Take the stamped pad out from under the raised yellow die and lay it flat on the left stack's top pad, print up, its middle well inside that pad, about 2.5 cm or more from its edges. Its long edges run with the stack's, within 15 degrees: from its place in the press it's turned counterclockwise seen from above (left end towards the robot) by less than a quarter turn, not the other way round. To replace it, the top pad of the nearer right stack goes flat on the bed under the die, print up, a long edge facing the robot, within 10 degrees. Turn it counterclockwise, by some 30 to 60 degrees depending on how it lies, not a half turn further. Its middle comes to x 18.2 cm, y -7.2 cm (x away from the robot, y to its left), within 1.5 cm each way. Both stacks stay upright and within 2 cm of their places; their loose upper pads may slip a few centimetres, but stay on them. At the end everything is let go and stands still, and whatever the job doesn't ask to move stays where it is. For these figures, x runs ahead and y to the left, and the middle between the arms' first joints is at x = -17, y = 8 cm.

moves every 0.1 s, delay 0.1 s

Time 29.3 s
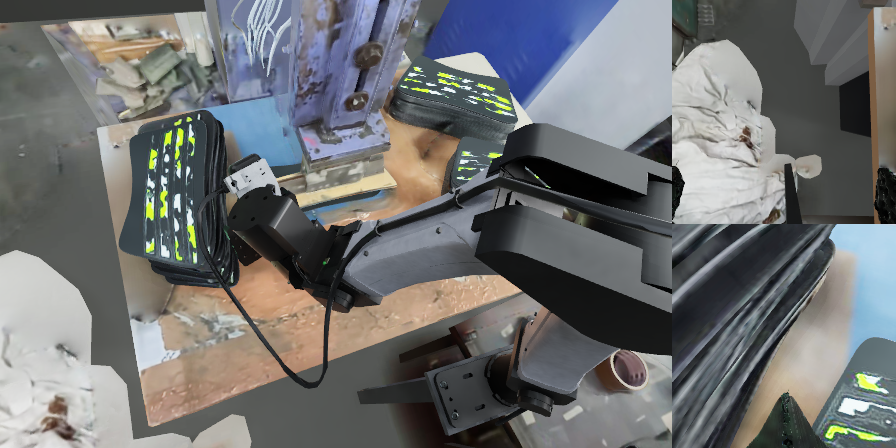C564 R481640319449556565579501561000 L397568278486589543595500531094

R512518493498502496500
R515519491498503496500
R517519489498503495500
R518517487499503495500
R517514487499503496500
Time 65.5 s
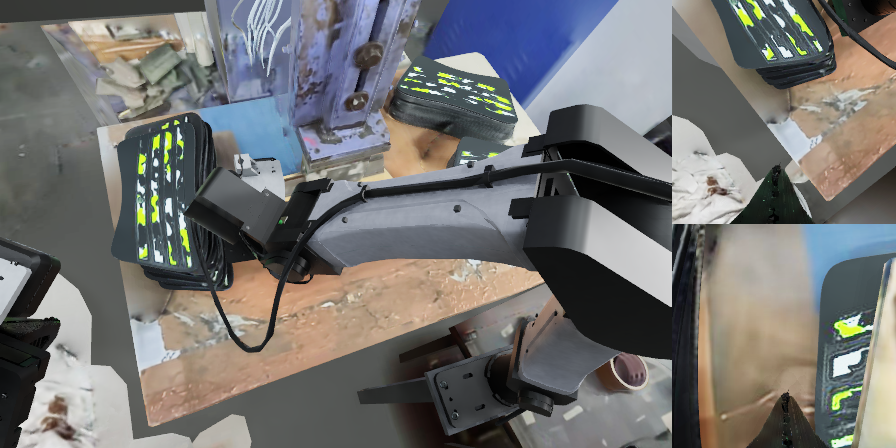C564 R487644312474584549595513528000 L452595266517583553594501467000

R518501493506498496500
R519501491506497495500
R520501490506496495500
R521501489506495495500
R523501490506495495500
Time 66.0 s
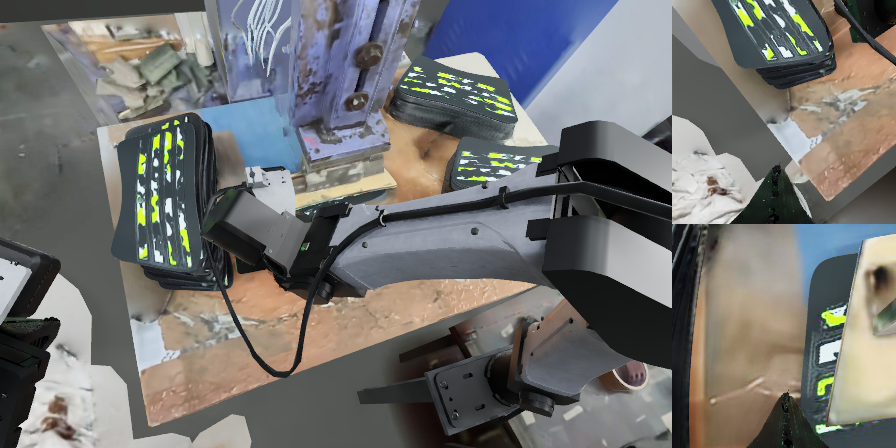C564 R490644311470578555594514531000 L452595266517583553594501467000

R521501490506494495500
R519501490505492496500
R518500490505492496500
R518501489504491496500
R513500491503493496500
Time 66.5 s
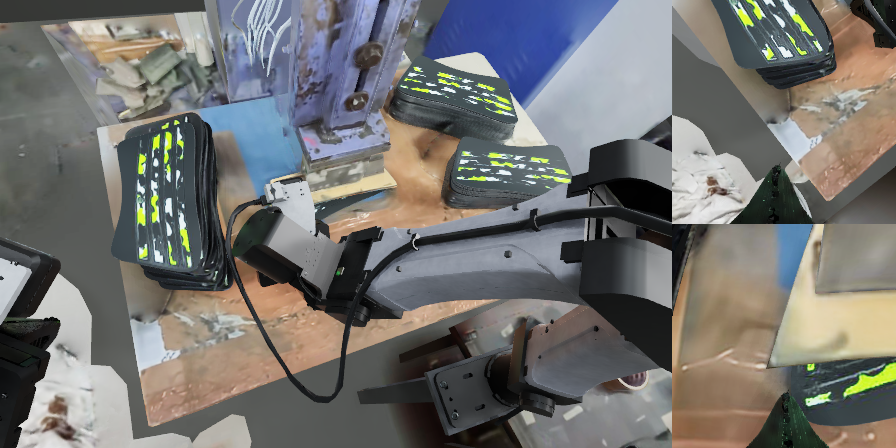C564 R496644309466574558591512539000 L452595266517583553594501467000

R512501491502493496500
R511501491501493496500
R512501491501493496500
R512501490500493496500
R512501490500492497500
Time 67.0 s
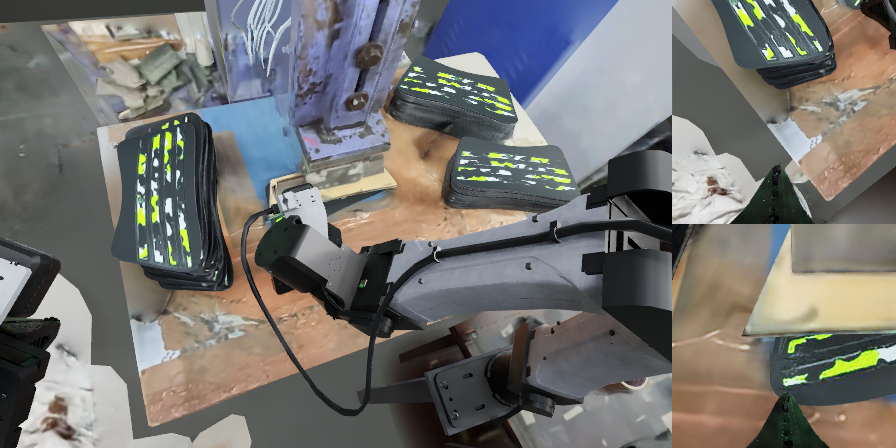C564 R499644308462571559589510544000 L452595266517583553594501467000

R511500491500493497500
R508500492499494497500
R504500493499495497500
R503501494498496497500
R503501494498497497500
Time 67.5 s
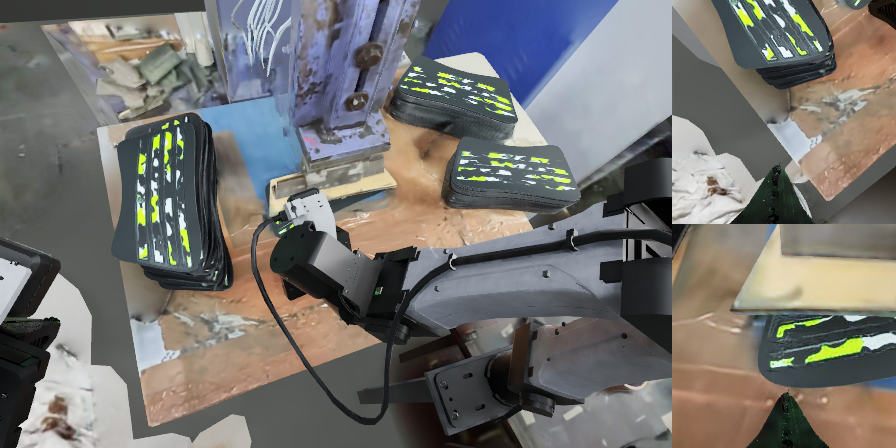C564 R501644307461570559587508548000 L452595266517583553594501467000

R503501494498497498500
R503501494497498498500
R503501494498498498500
R502500496
R501500497
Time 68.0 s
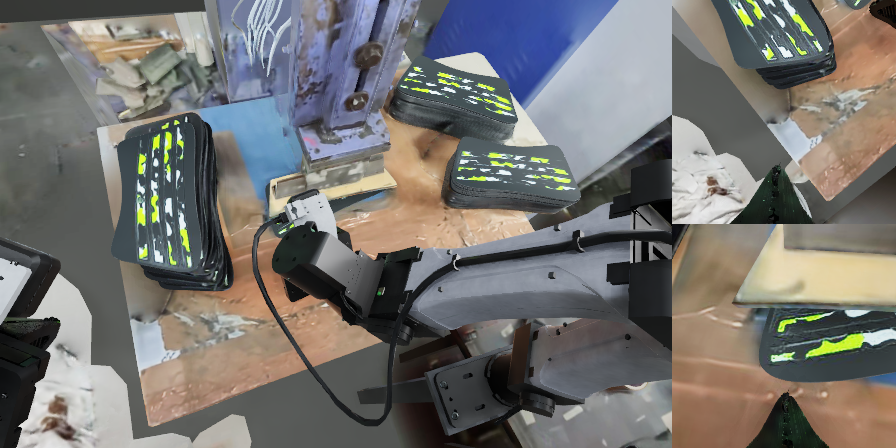C564 R502644306460571558586508550000 L452595266517583553594501467000

hold
hold
hold
hold
R498493498
R495486496
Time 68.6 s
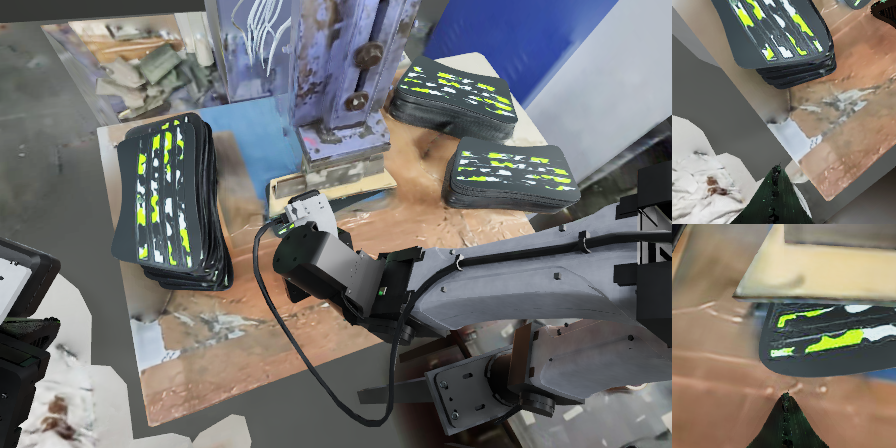C564 R502644305461572557586508550000 L452595266517583553594501467000

R486483497504506503500
R474479499509512508500
R467479506514518513500
R465479515517523515500
R474480519515521515500
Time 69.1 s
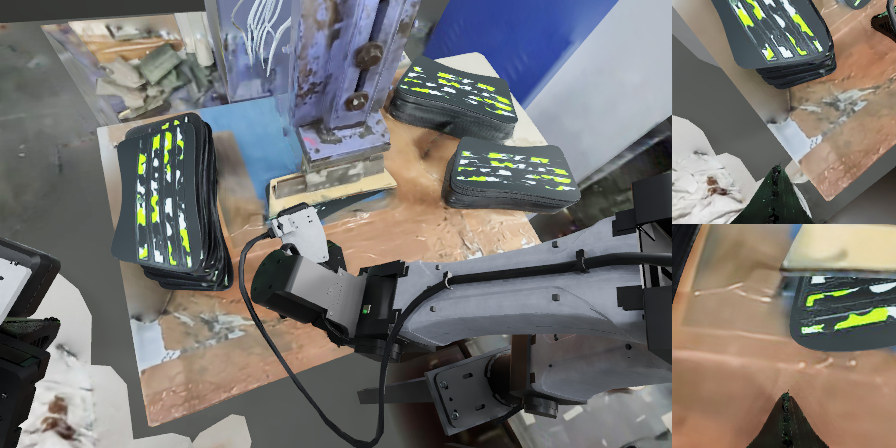C564 R498644301466571562589503545000 L452595266517583553594501467000

R478480523514518515500
R481482524513516515500
R479484524513514515500
R477484523512512515500
R480485521510509513500
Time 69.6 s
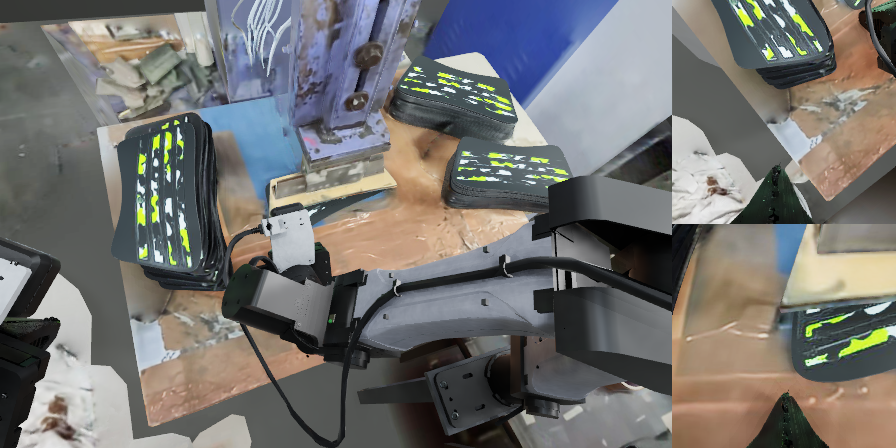C564 R496643305472563572594504533000 L452595266517583553594501467000

R482486520508507512500
R483487520507506511500
R484488521506506511500
R484488518506505510500
R484488514505504509500
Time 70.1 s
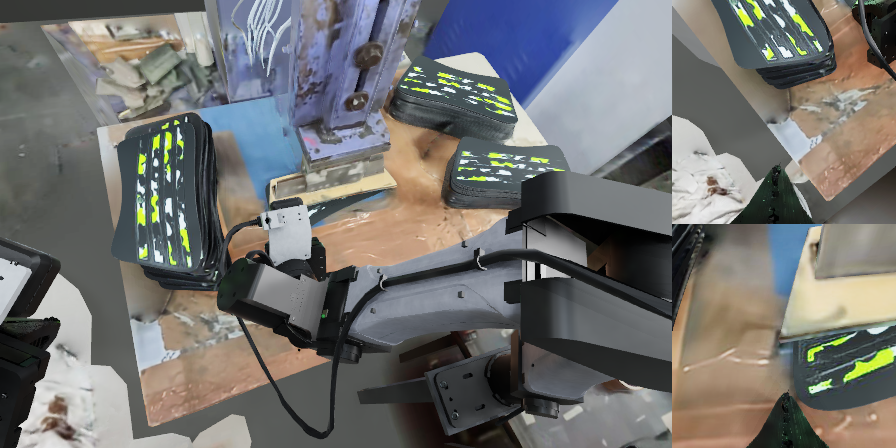C564 R495643308472560575595506530000 L452595266517583553594501467000

R484488512505503508500
R484489511505503508500
R484489511505503508500
R484488511505503508500
R487489510505503508500
R491489508504502507500
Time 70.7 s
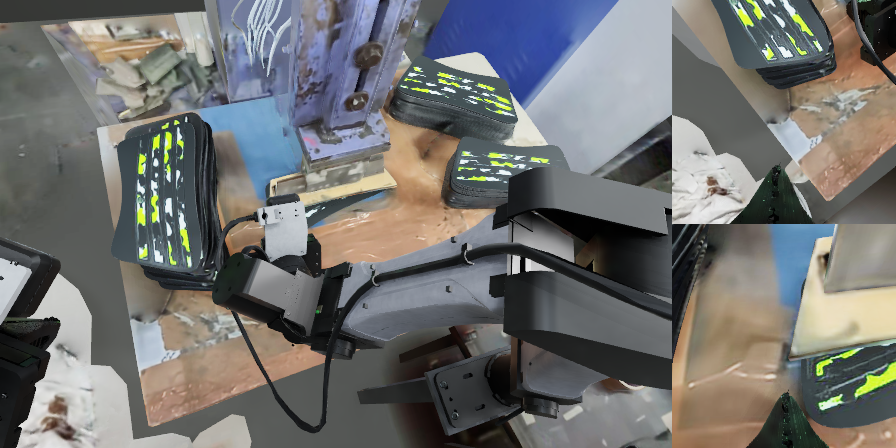C564 R492643310471559576595509529000 L452595266517583553594501467000

R494491506504502505500
R496492504503501503500
R497495502
R499498501
hold
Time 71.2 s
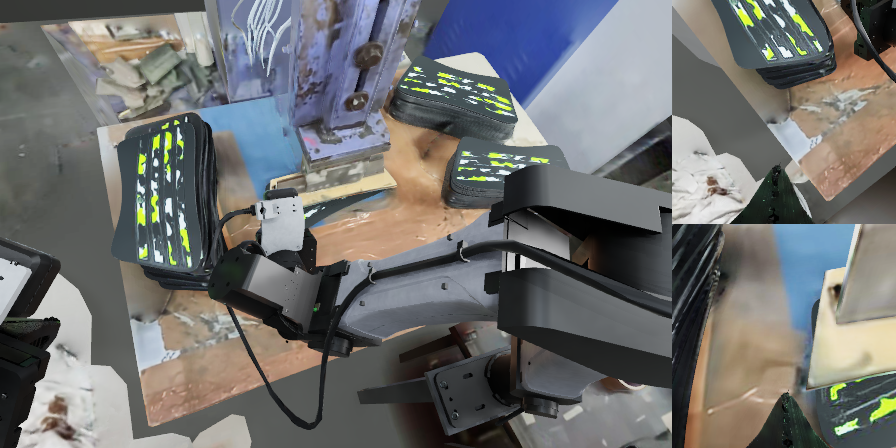C564 R490640311470555578595512528000 L452595266517583553594501467000

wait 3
R501503501
R502504504
R502507505
R503509504
R502511501
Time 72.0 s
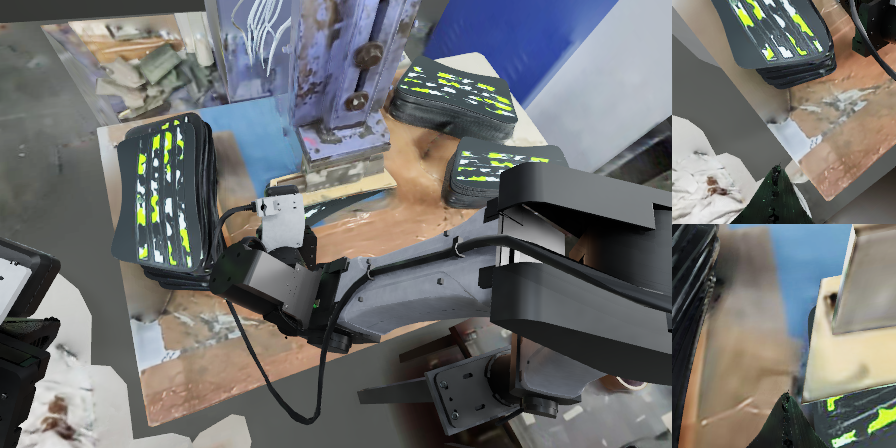C564 R491641313471554579595511528000 L452595266517583553594501467000

R501511499
R502511498
R503509498
R503507497
R504506497
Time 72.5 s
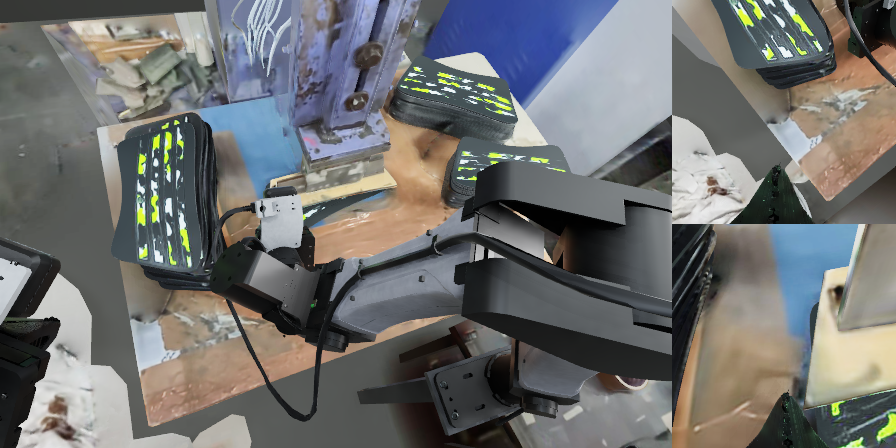C564 R490643314470553579595512528000 L452595266517583553594501467000

R504507497
R504507497
R505507497
R504506497
R502505498
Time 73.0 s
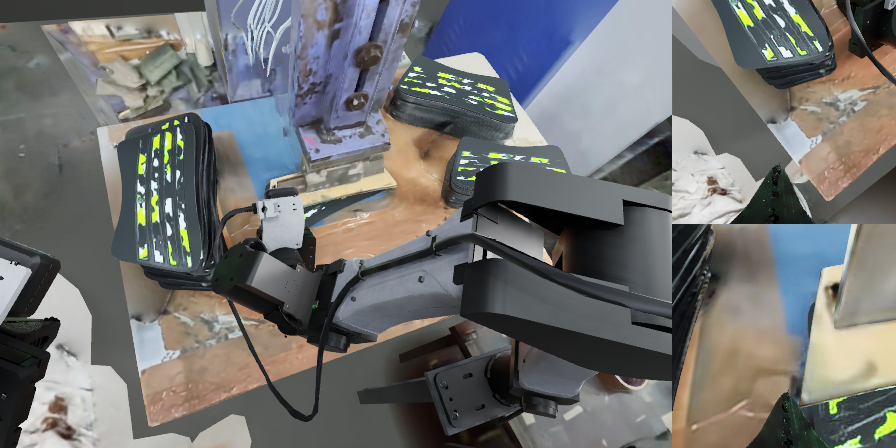C564 R491643313470553579595512528000 L452595266517583553594501467000

R502505498
R502505498
R502505498
R502505498
R502505498
R502504498
R503504498
R503504499
R503504499
R503504499
R502504499
R502503499
R502503499
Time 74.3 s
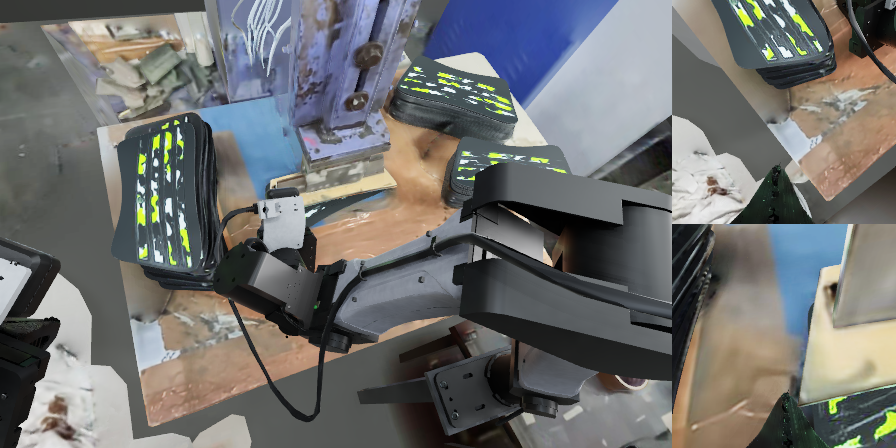C564 R491643313470553579595513528000 L452595266517583553594501467000

R501503499
R501503499
R501502499
R501502499
R501502499
R501502499
R501502499
R501502499
R501502499
R504502499
R506501499
R508501498
R510501498
R513501496
R515501495500498497500
R515501494500498497500
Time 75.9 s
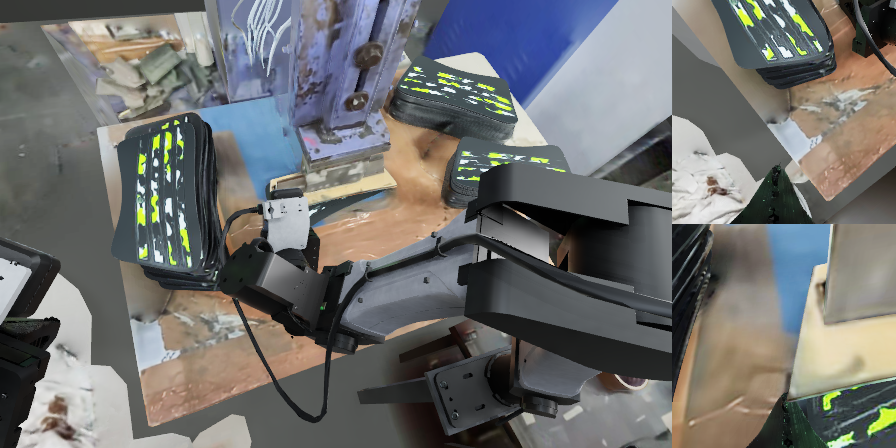C564 R492643313468553578595515529000 L452595266517583553594501467000

R514501494500497497500
R511501495500498497500
R510501495500498497500
R511501494500498497500
R510501495500498497500
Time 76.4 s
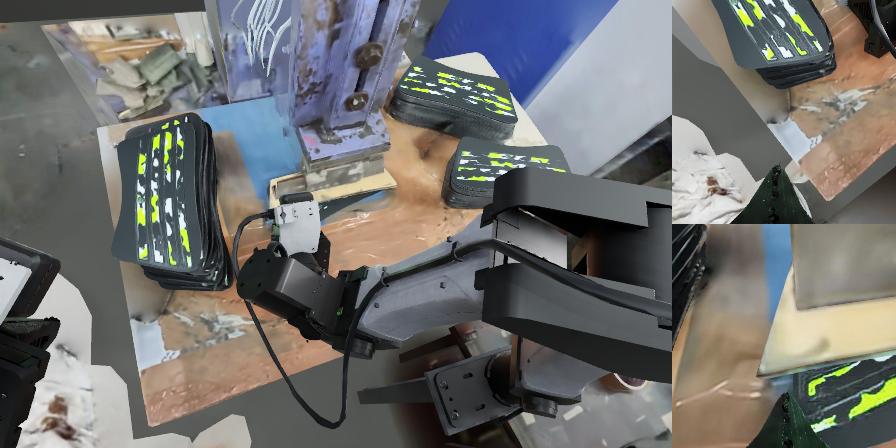C564 R495643312465553578594515531000 L452595266517583553594501467000

R509501496500499497500
R506501497500499497500
R506501497499499497500
R505501497
R506501497
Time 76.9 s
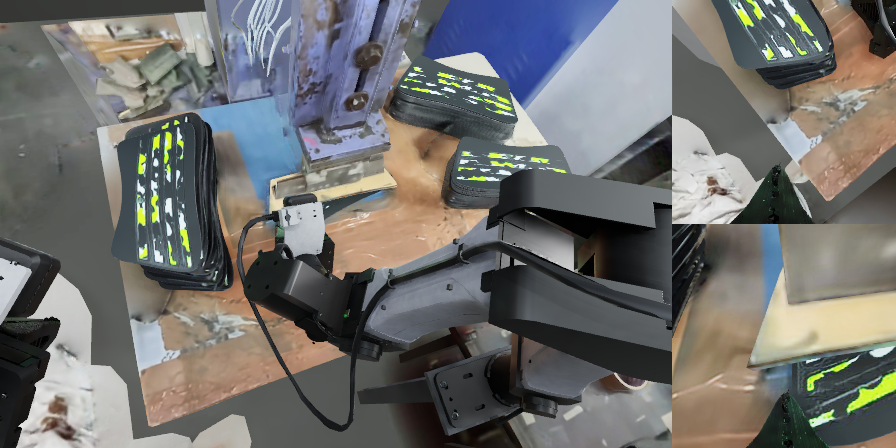C564 R496643311465553577593515533000 L452595266517583553594501467000

R505501498
R504501498
R503501499
R502501499
hold
